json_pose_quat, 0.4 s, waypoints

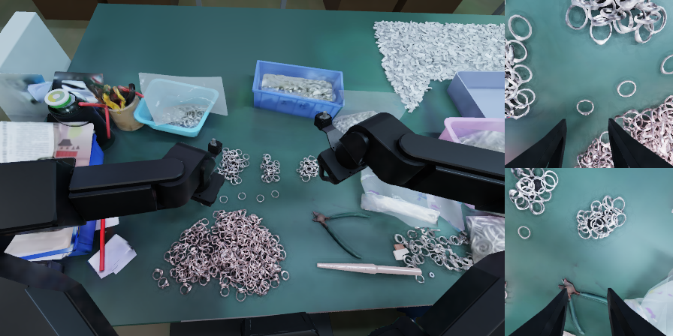R 487 -181 113, 10 4 -99, 41 -91 1, 38. L 477 119 40, -1 0 -100, -43 -90 1, 40. Base. Camera 264 47 583, 46 -9 -88, -9 -99 6
{"right": {"position": [0.487, -0.181, 0.113], "rotation": [0.008, -0.976, -0.211, -0.055], "gripper": 0.038}, "left": {"position": [0.477, 0.119, 0.040], "rotation": [0.002, 0.975, -0.221, -0.003], "gripper": 0.040}, "base": [0.000, 0.000, 0.000]}

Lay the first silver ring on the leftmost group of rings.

{"left": {"position": [0.482, 0.119, 0.012], "rotation": [0.003, 0.975, -0.222, -0.001]}}
